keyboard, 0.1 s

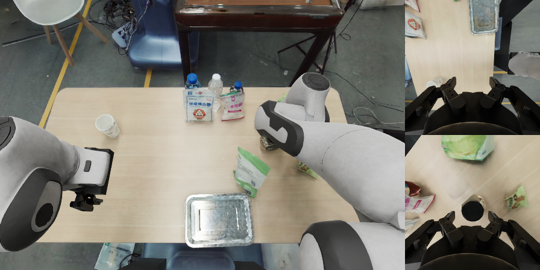R 280 779 344, -1 100 0, 76 1 -65, 85. L -274 578 111, 1 100 1, -3 1 -100, 85. Camera 895, -1 92 40, 100 1 0

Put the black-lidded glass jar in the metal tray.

R> f4
